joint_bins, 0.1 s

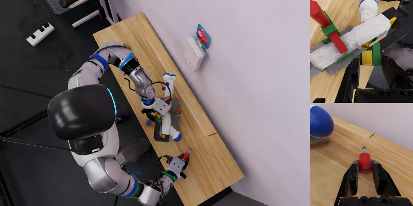R joints -35 -34 -48 119 -78 -64 3, 288 -166 50, 78 48 -41, 59 -78 21, 22. L joints -56 50 -68 -16 -83 48 10, 216 32 121, 14 -51 -85, -81 -55 20, 36. Camera 148 -161 1067, 8 26 -96, 95 -30 0

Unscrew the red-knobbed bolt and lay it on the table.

137 134 67 124 78 155 129 0 128 128 128 128 128 128 128 0
